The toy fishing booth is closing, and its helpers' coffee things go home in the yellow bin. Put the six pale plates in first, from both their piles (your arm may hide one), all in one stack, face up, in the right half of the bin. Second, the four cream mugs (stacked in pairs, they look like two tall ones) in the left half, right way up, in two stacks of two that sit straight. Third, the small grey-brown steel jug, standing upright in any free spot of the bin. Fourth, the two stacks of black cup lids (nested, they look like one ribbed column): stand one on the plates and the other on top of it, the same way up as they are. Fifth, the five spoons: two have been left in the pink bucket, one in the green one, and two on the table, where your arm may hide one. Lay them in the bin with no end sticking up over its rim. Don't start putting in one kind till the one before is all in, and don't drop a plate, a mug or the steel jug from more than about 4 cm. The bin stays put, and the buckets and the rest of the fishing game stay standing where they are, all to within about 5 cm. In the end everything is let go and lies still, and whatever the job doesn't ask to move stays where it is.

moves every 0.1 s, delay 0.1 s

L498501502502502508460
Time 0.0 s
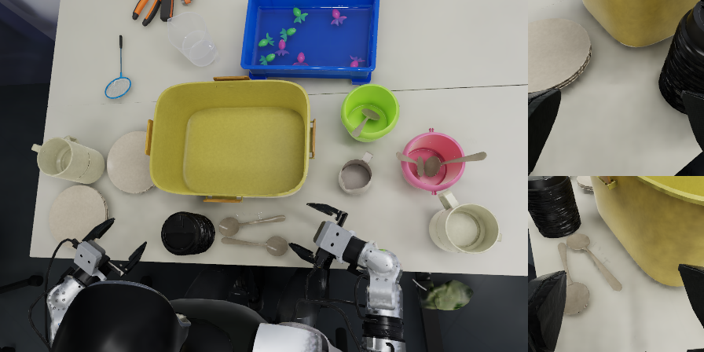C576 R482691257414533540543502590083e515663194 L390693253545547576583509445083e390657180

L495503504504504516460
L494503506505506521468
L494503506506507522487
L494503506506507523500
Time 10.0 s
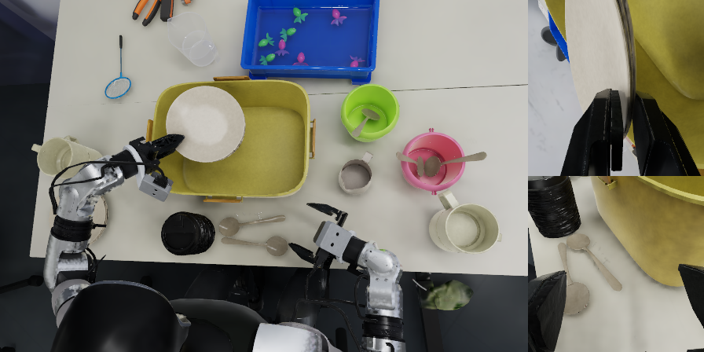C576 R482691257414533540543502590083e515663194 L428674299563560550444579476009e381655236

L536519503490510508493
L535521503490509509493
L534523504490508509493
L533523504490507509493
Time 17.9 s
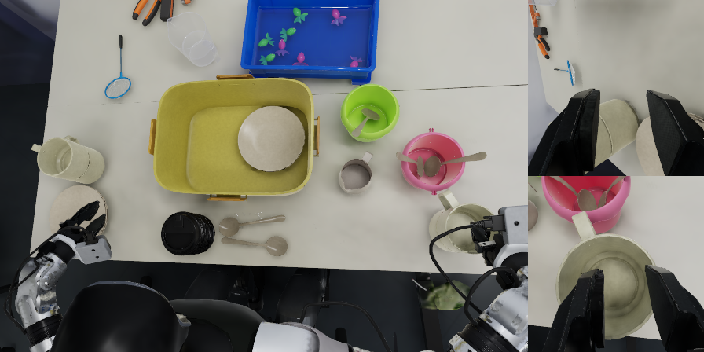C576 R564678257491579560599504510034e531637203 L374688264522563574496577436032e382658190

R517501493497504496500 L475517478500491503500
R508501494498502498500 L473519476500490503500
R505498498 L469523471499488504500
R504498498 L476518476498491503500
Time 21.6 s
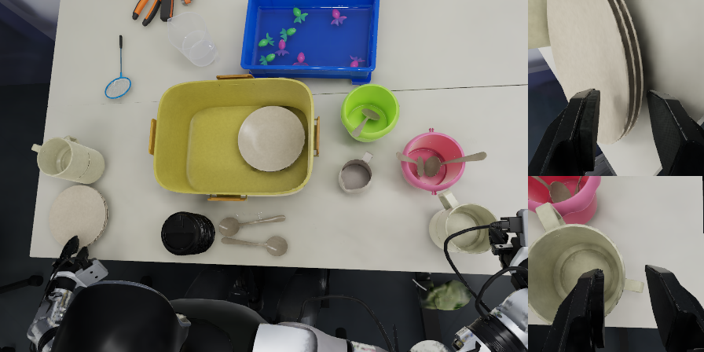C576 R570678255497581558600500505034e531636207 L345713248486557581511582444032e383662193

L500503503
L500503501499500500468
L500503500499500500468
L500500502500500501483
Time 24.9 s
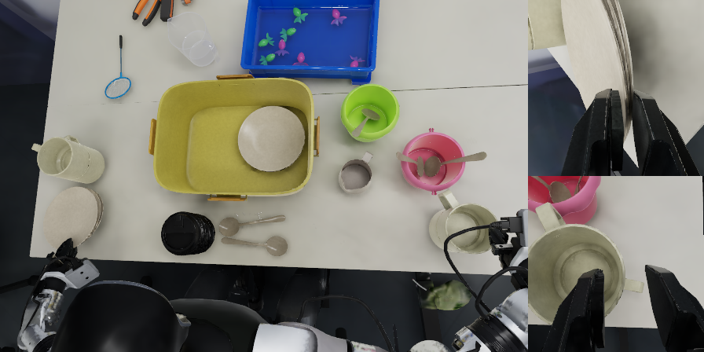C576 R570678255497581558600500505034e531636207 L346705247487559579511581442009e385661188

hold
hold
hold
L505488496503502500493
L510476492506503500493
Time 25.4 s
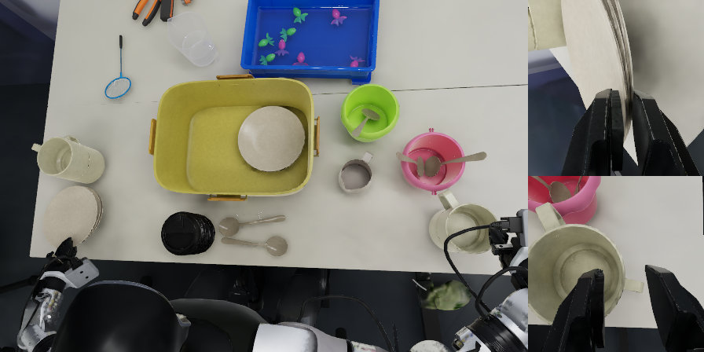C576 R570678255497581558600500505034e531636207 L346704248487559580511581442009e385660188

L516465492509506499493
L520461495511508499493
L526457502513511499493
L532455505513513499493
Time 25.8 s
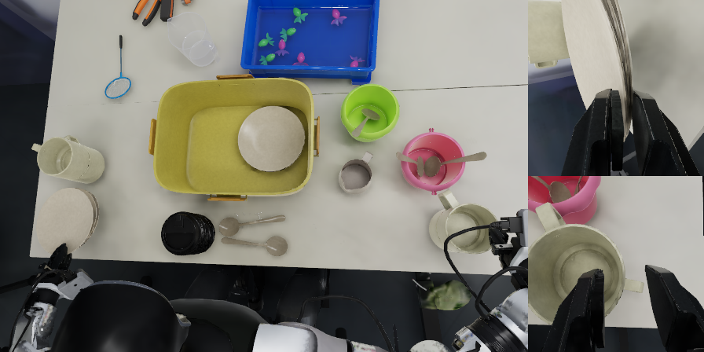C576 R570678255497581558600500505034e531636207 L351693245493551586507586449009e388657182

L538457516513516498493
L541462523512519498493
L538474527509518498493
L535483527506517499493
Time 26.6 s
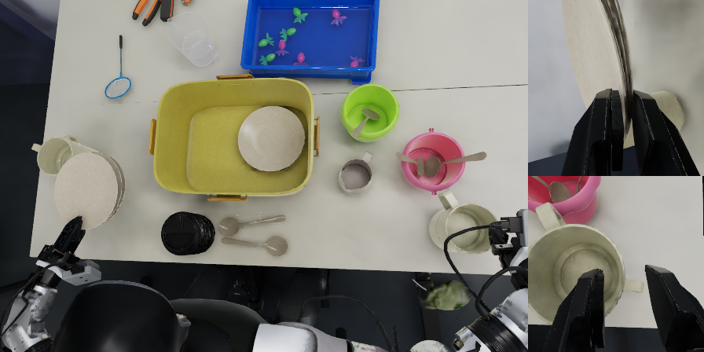C576 R570678255497581558600500505034e531636207 L375674261529533590492594468008e385656184

L533495526501514499493
L533496525500514499493
L534497525500514499493
L523500515500509499493
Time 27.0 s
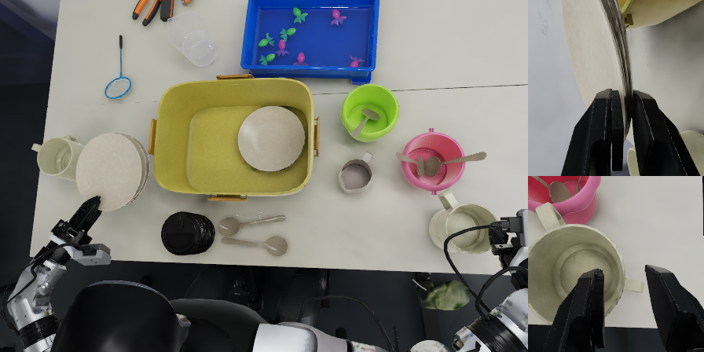C576 R570678255497581558600500505034e531636207 L386671270544532584485595472008e380657191

L523500515499508500493
L527500518499510501493
L535497523499513501493
L525500514499509500493
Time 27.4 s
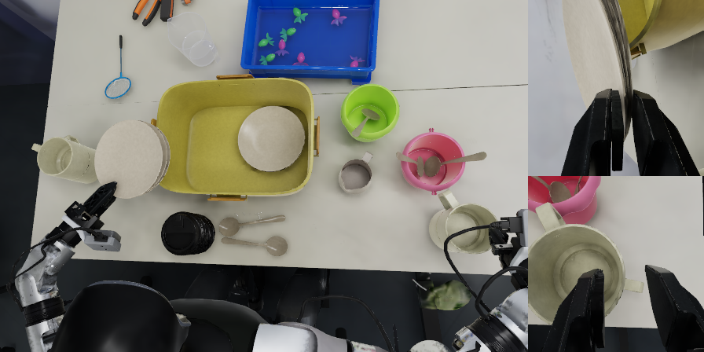C576 R570678255497581558600500505034e531636207 L395670277554533578480595474008e378658198

L525503513497508500493
L529502516497509501493
L537500521497512502493
L526502513497509501493
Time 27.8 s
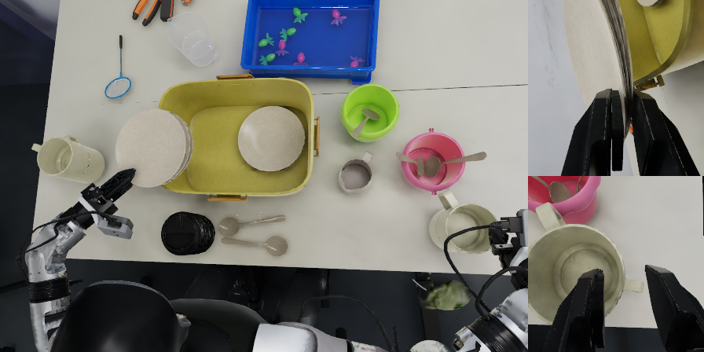C576 R570678255497581558600500505034e531636207 L405670283562535570474593475008e376658207

L526505511496508502493
L529506514495508503493
L538503518496511504493
L525504512496508503493
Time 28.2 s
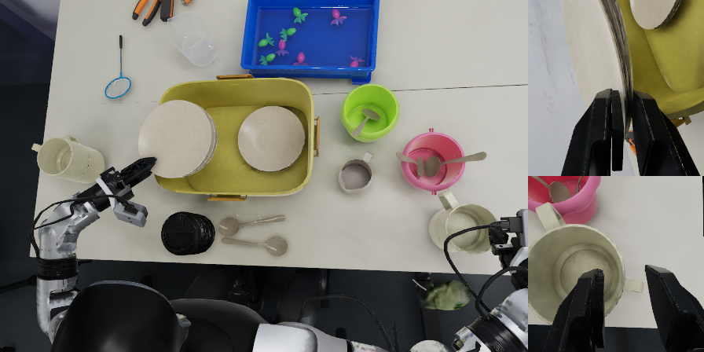C576 R570678255497581558600500505034e531636207 L416670288569540561468592476008e376659217

L525508510495507504493
L530508511494508505493
L539506515494510505493
L526506509495507504493
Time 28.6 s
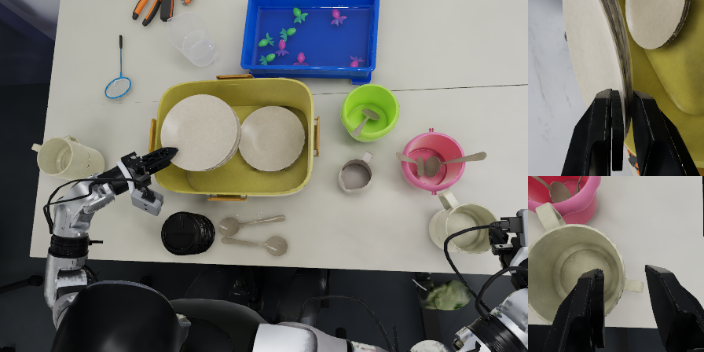C576 R570678255497581558600500505034e531636207 L426672292572547551460588475008e379659227

L526509508494506505493
L531509510494507506493
L541507513494510507493
L526507509495507506493
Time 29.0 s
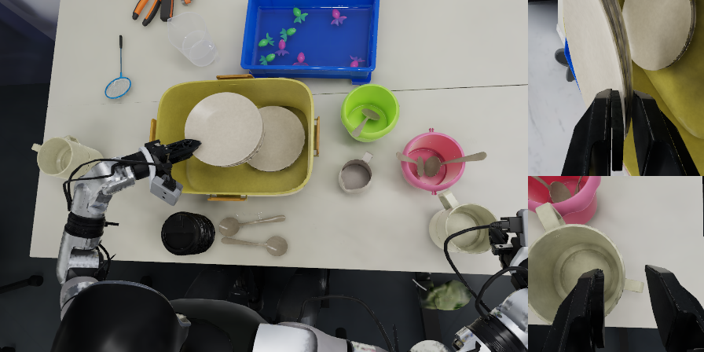C576 R570678255497581558600500505034e531636207 L437674296574554540453584473008e384658237

L523513509495507508493
L528516510496508510493
L532514511497510509493
L522521510497509511493
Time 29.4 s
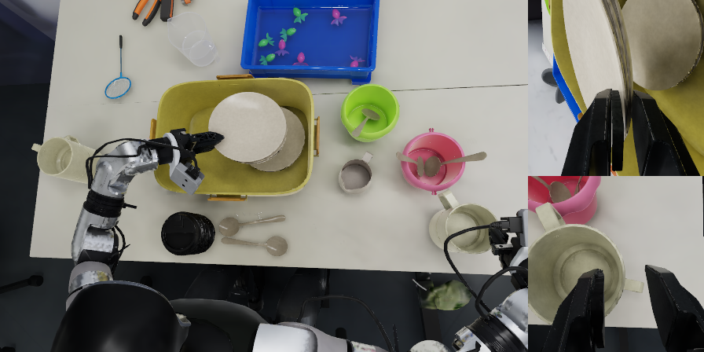C576 R570678255497581558600500505034e531636207 L447678299572563530444578472008e392657247

L514526510498508513493
L510527506500506509493
L506526504501503505493
L504521503502502504514
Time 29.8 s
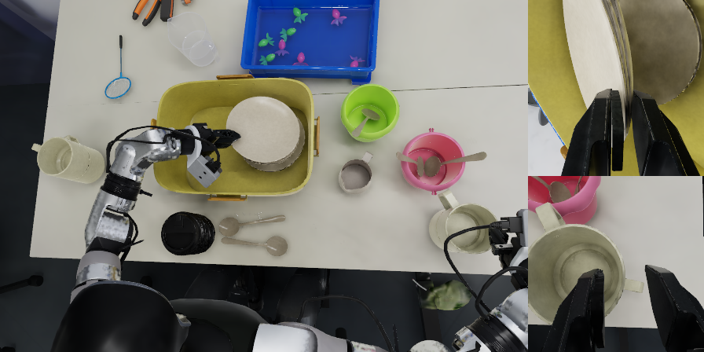C576 R570678255497581558600500505034e531636207 L451688301567571522434570473008e400654253

L505517503501502504500
L504516502499502510496
L505513503498502513489
L504512502498502513500
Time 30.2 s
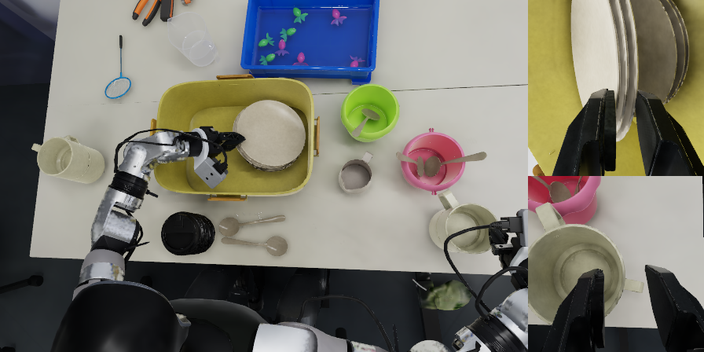C576 R570678255497581558600500505034e531636207 L451695301563574521431567473012e403654253

L500515501498502512500
L500510500499502509500
L500505500500502507500
L501502500501502505500
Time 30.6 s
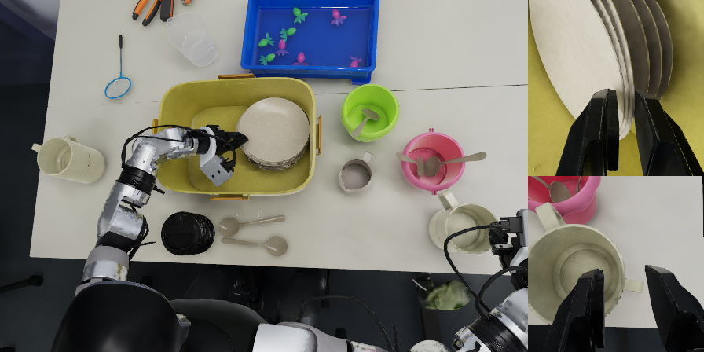C576 R570678255497581558600500505034e531636207 L452698302557580519426560471012e406653255

L501502500501502505500
L501501500501502504500
L501501500501502504500
L501501499501502503500
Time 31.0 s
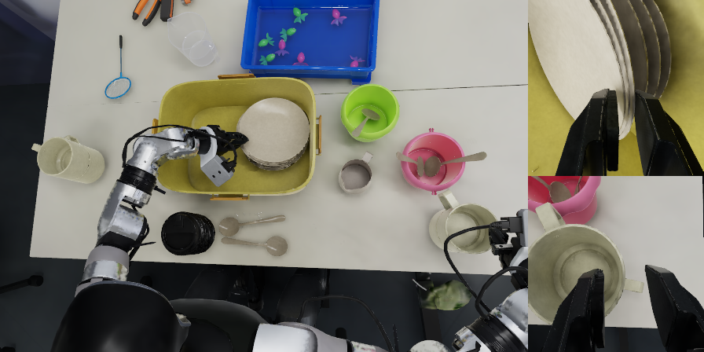C576 R570678255497581558600500505034e531636207 L452698302556581519424559471012e407653255

L501501499500502502521
L501500499500501501521
L502497501501500499511
L502495503
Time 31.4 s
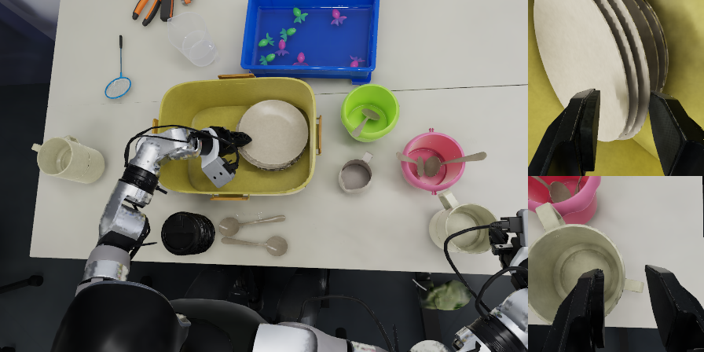C576 R570678255497581558600500505034e531636207 L452700301553583517422556472032e407653256

L501497502
L500498502
L500498502
hold
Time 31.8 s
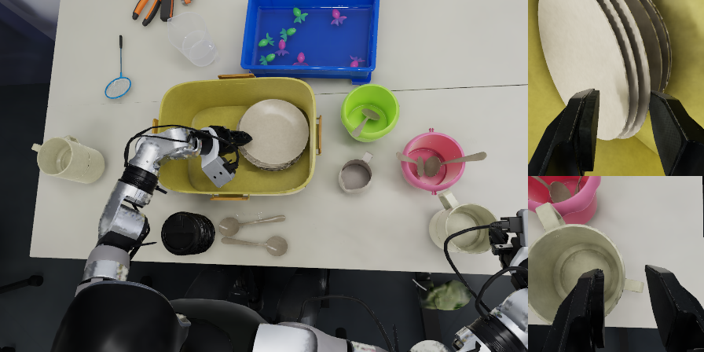C576 R570678255497581558600500505034e531636207 L452699301554582518422557473033e407653256

hold
L497495499
L493491497
L493486496
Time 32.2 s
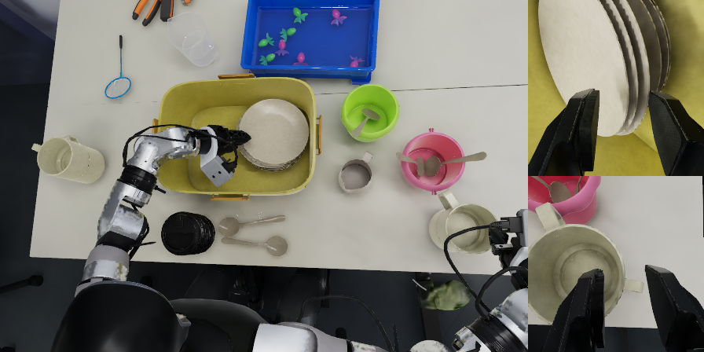C576 R570678255497581558600500505034e531636207 L451698302554582519422557473033e406653255

L495484496
L496485497
L498485497
L498491498
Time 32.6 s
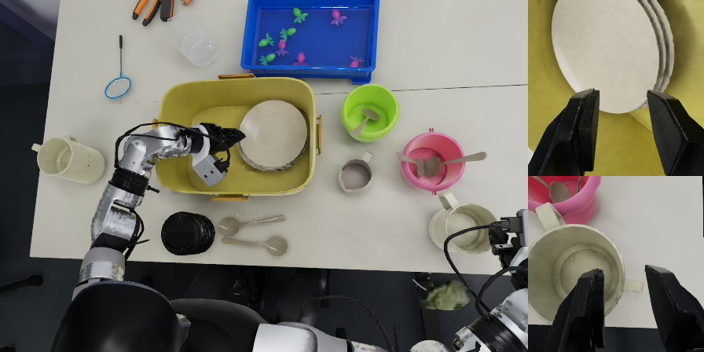C576 R570678255497581558600500505034e531636207 L450692301555582519423558474033e403653255

L498497499
L498501499
L498502499
L498502499
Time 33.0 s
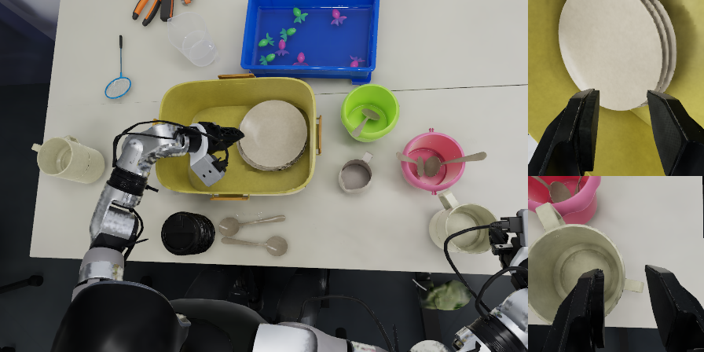C576 R570678255497581558600500505034e531636207 L450690301555581519423558473033e403652255

L498502499
L498502499
L499502499
L499502499
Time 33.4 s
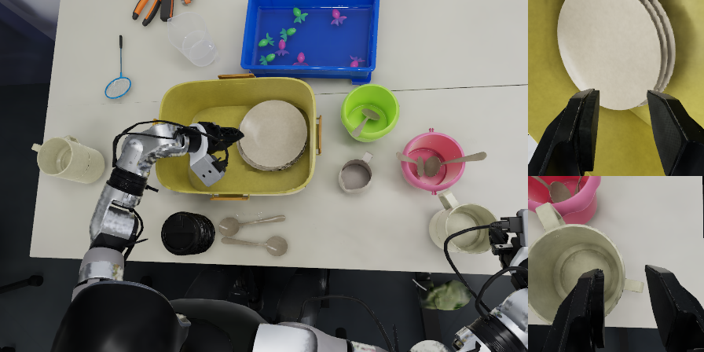C576 R570678255497581558600500505034e531636207 L450690301554582519423557473033e403652255

hold
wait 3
R489491505497501507500 L499483500
R479482509495503514500 L499466500500501499500
R488491504496503508500 L493458499499502494500
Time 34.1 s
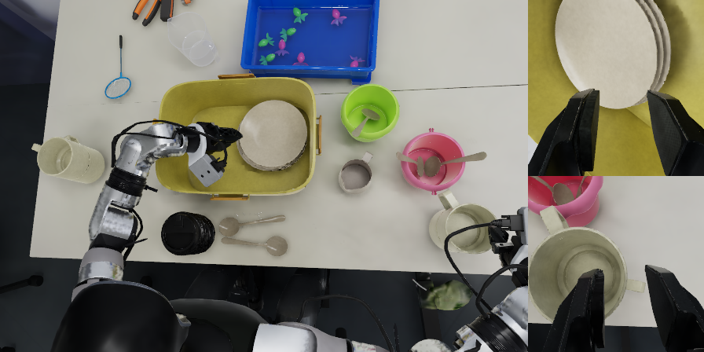C576 R568676256494582556600503505034e531635207 L449688301553583518422556473033e402652255

R503506496498503498500 L486460497497502490500
R514514492499502490500 L481463495496502488500
R511508496500500491500 L477469495493498485500
R506502499500499495500 L471475494491493484500
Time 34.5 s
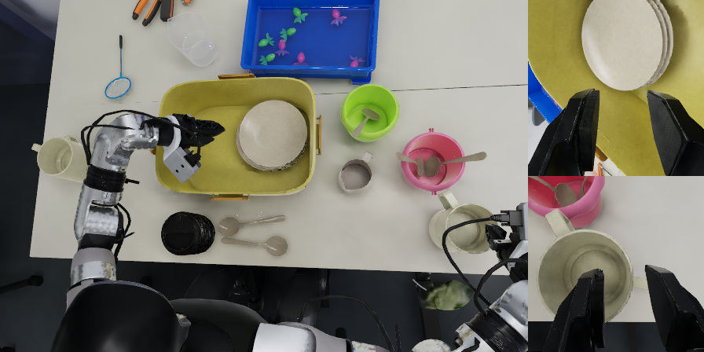C576 R569677256497584554600502502034e531634207 L443674300562577515428563471033e397648255

L479485496493494488500
L479489496493492489500
L476490496491489488500e478496487
L468492495488485486500e474496482
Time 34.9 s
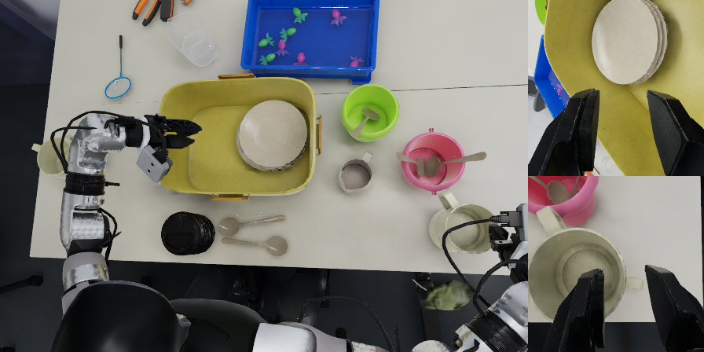C576 R569677256499584554600500503034e531634207 L433670298571569515441569458033e391648251

L471493495488485486500
L474496495488485486500
L472495497488484486500
L471494498489484487500
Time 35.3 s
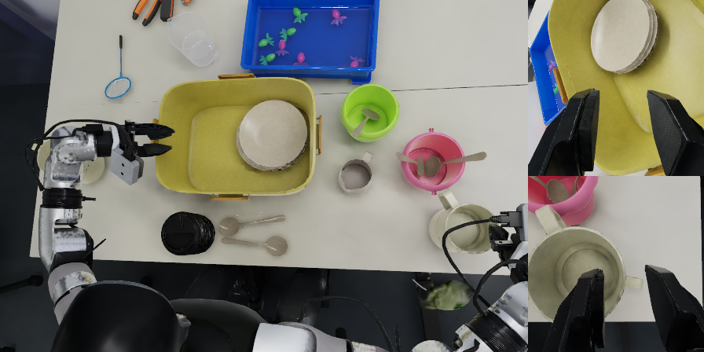C576 R570677256499584554600499503034e531634207 L422669296577561519462568437033e382648245

L470495498489483487500
L469497498489482488500
L468497498489482488500e486494483
L469496499489482488500e487492484
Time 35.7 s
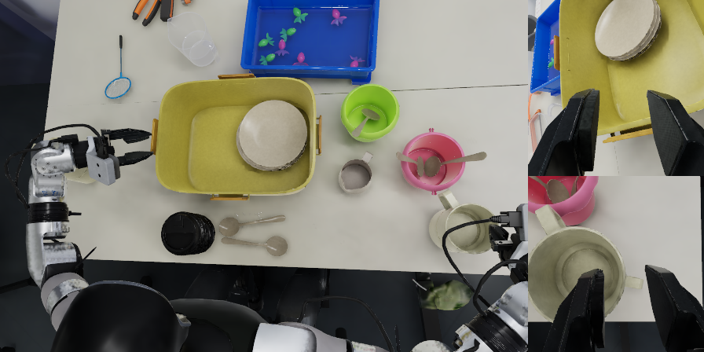C576 R570677256499584554600499503034e531634207 L411668295580553527485561422033e378648238

L469499499489482489500
L469502499488481489500
L467501499489480490500
L466499500490479491500
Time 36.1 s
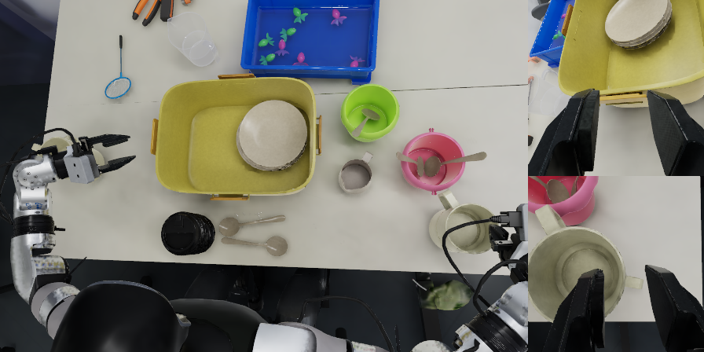C576 R570677256499584554600499503034e531634207 L401669293580548537510550414033e374646233

L467499500490480491500
L468500501490480492500
L467501501490479492500
L465503500489478494500
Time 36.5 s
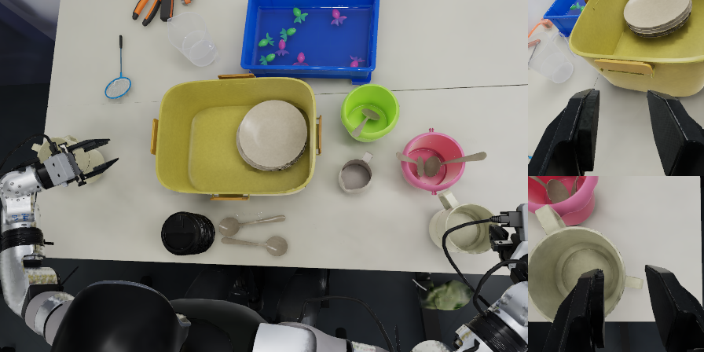C576 R570677256499584554600499503034e531634207 L390670293575545548534536413033e371644228

L465503500489478494500
L466503501489478495500
L467503501490478495500
L467505500489478497500
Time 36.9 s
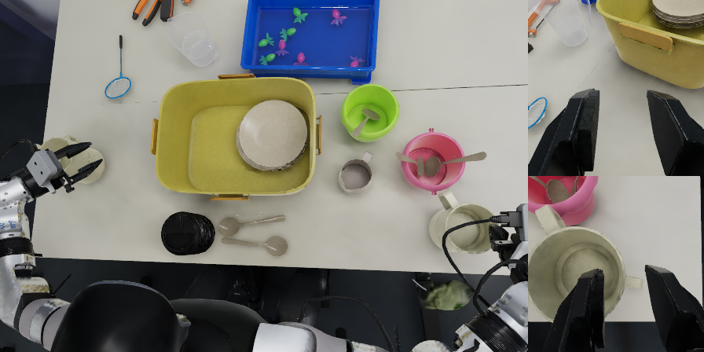C576 R570677256499584554600499503034e531634207 L379672293564548559558521421033e370642224

L467506500489478497500
L467506500489478498500
L467507500489478498500
L476505499493484500500
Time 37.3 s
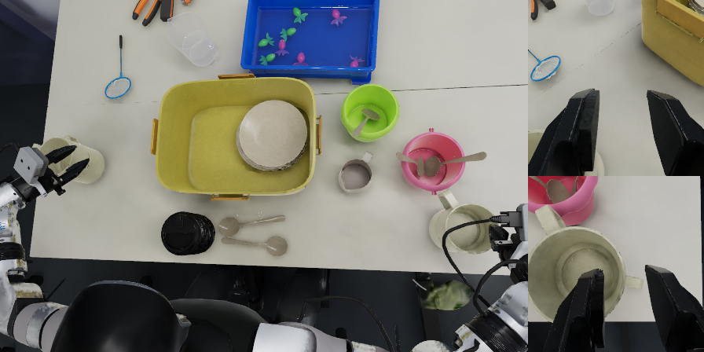C576 R570677256499584554600499503034e531634207 L370674293551554567576508435033e369639222

L477506499493486500500
L477505499493486501500
L477505499493485501500
L482506496494489501500
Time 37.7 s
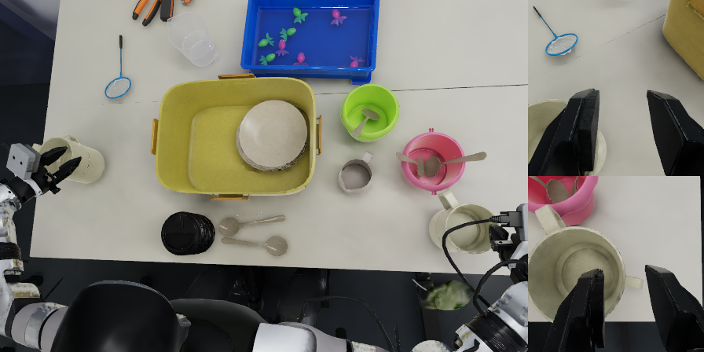C576 R570677256499584554600499503034e531634207 L364675293541559570585503448033e368638223

L484505497495491501500
L486504498496492502500
L484504498495491502500
L484504497495491502500
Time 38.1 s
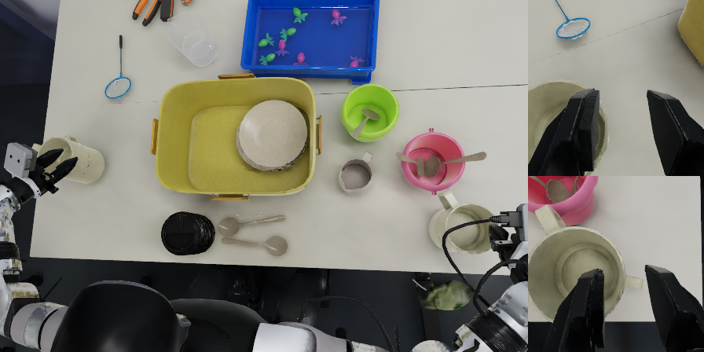C576 R570677256499584554600499503034e531634207 L361677293534562570590500456033e368638223

L484504497495492502500
L484504497495492502500
L486503497497494502500
L489504496497495502500
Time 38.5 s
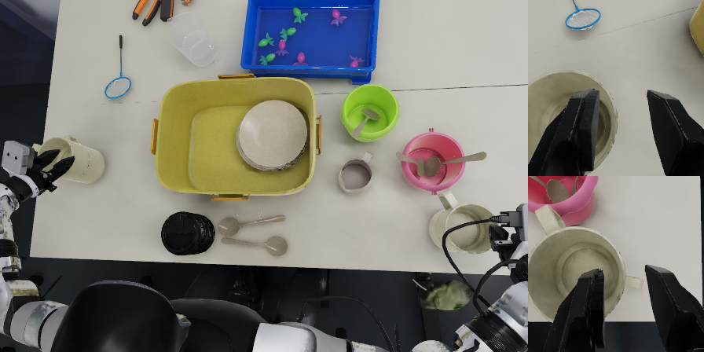C576 R570677256499584554600499503034e531634207 L358678294530565570593498463033e369637224

L491502496498497502500
L492502496498498502500
L492501497499498502500
L492501497499498502500
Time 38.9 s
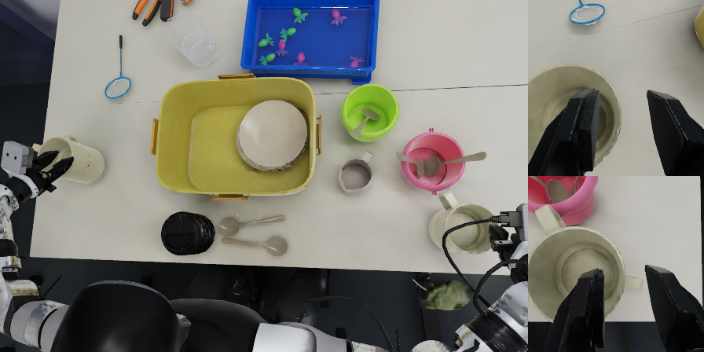C576 R570677256499584554600499503034e531634207 L357678293528566569593497465033e369637224

L494501498
L496501498
L498500499
hold
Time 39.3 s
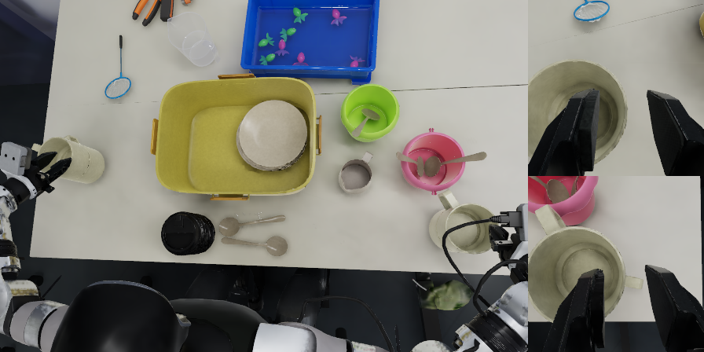C576 R570677256499584554600499503034e531635207 L356678293527567569594498466033e369637224

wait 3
R500510502500501501500 L501510503
R500520504 L503520506500499501500
R501526503 L503524507
R502527500 L502523505
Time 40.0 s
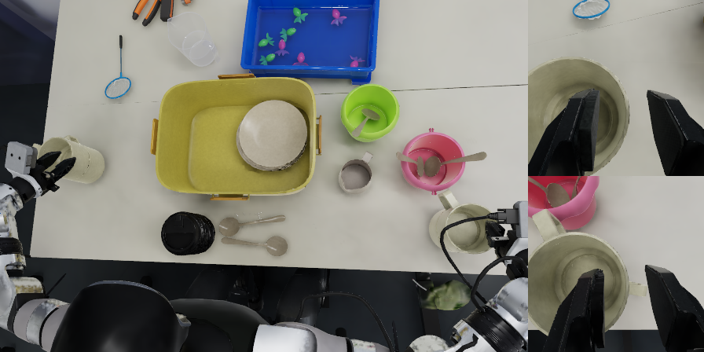C576 R569681257498583556600501502034e531637208 L357682294526567570594498466033e369639225

R502522499 L501518504
R501518498498500499500 L500516503
R501510498 L501509502
R501504499 L501505501
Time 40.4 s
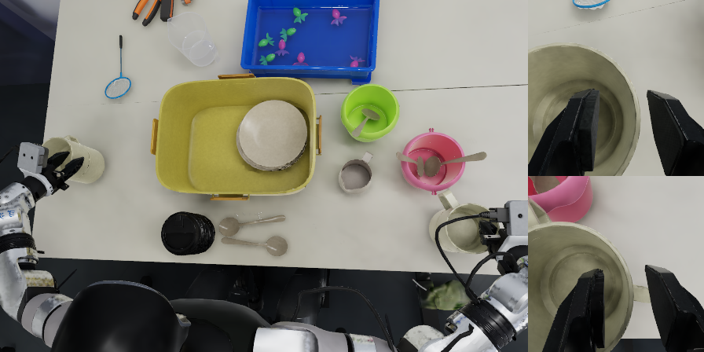C576 R569688258498584555600501502034e531641210 L356688295524567570595499468033e371643227

R501501499500500499466 L502502500500501499468
R500500499500500499466 L502501500500501499468
R500500500500500500482 L503501501500501499483
R500500501500500500493 L503502500499500500491
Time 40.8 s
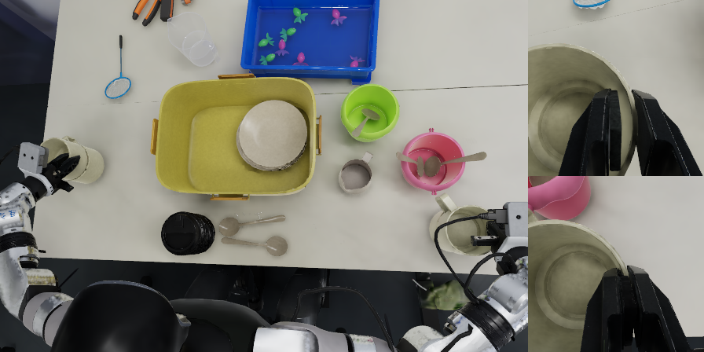C576 R570689257499584554600500502007e531641210 L356689296525567570595499467010e371644228

R500500500500500500493 L503503500499500500491
R499500500500500500493 L503502500499500499491
L502502499
L501502499
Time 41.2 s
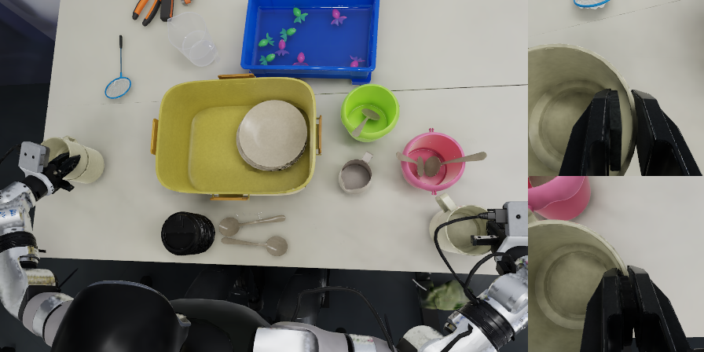C576 R570689257499584554600500502007e531641210 L356689296524568570595500468010e371644228

L501502500
L501502499
L501502499
L502502499
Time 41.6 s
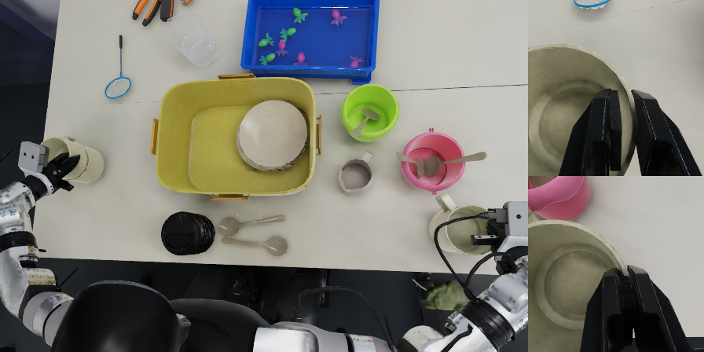C576 R570689257500584554600500501007e531641210 L356689296524567570595500468010e371644228

R500493500 L502495500
R500487500 L502488500
R499480501 L501482500
R499476504 L499476502
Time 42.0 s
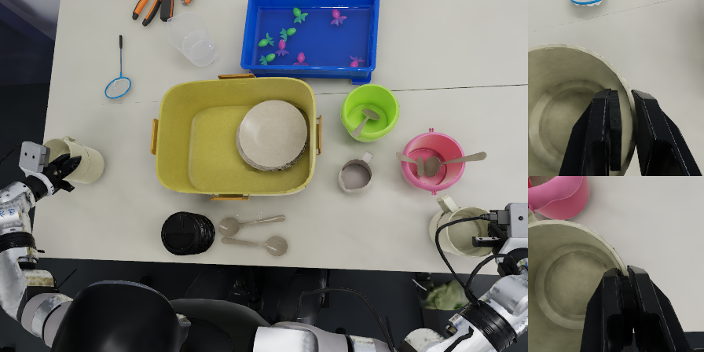C576 R570687256500584554600500500007e531640209 L357688295525569568595498468010e371643227

R499483504 L497478504504500501492
R499491504 L497484504504500501492
R500496503 L497489504503500501492
R500497502 L497489505503500502492
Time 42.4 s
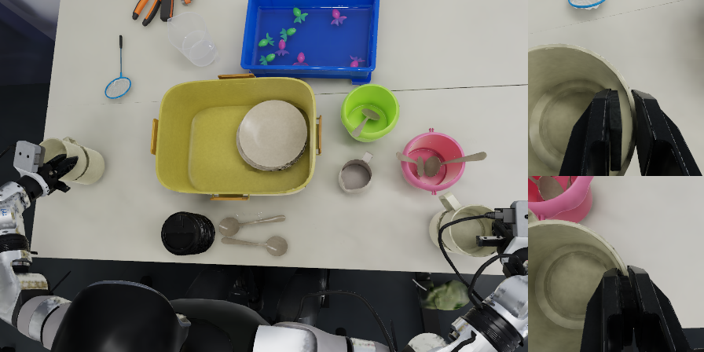C576 R570682257500584554600500500007e531637209 L357685294526569568594497467010e370641226

R501497502 L496490505503500502492
R501497502 L496490504503500502492
R500498501 L497492504503500502492
L498495502
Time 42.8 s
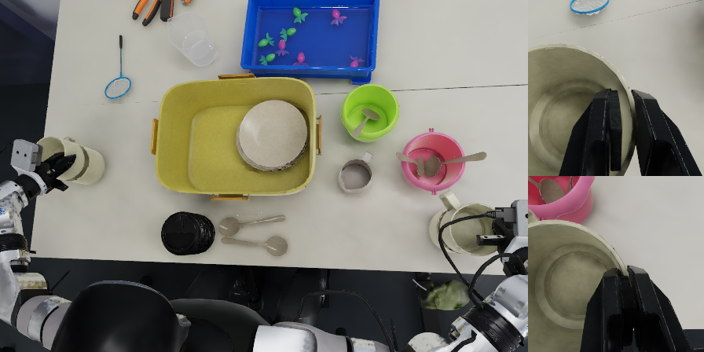C576 R570682257500584555600500500007e531637209 L357683295526568568594497467010e370640226

L499497501
hold
hold
hold
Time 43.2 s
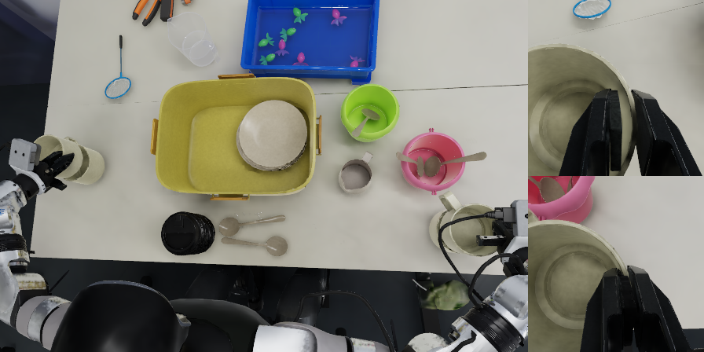C576 R570682257500584554600500501007e531637209 L357682295525568569594499467010e370639226

L509486504499495499492
L518472508499491498492
L537464514500491496492
L550466519501493495492
L551475518501496495492
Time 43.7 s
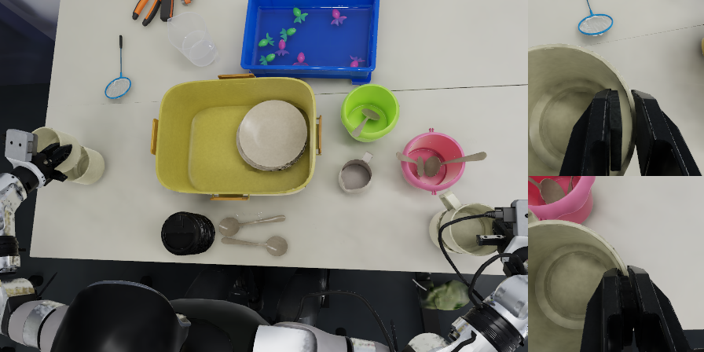C576 R570682257500584555600500501007e531637209 L364673299518567572597499476010e369635225

L545482516502499497492
L540489513
L527493508501501498492
L527494508
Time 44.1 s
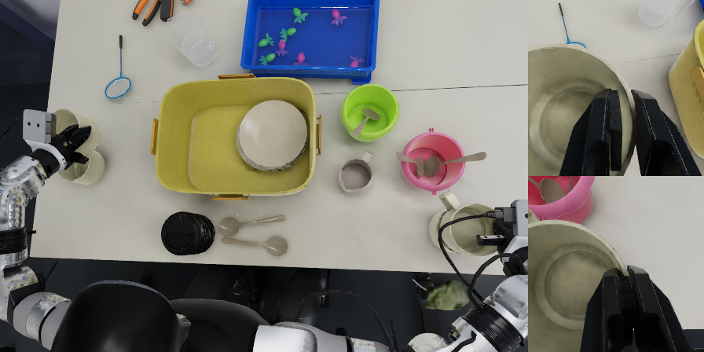C576 R570682257500584555600500501007e531637209 L379665306519564574597496478010e370636229

L531496510501501499492
L541493514502503498492
L529497508
L529498507500501500492
